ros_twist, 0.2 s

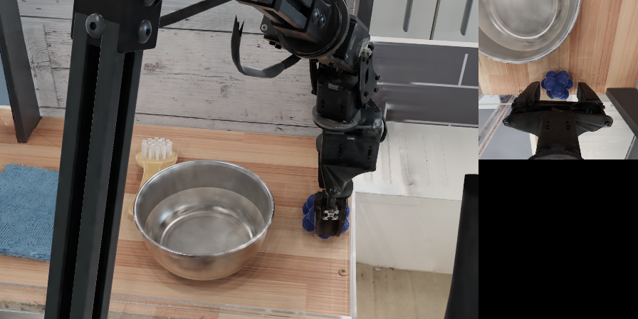R 324 -119 28, 1 0 -100, 100 2 1, 56. Camera -155 -107 471, 76 11 -64, 14 -99 0

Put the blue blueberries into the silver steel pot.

twist: {linear: {x: 0.005, y: 0.003, z: -0.025}, angular: {x: 0.00, y: 0.00, z: 0.00}}
gripper: {position: 0.056}
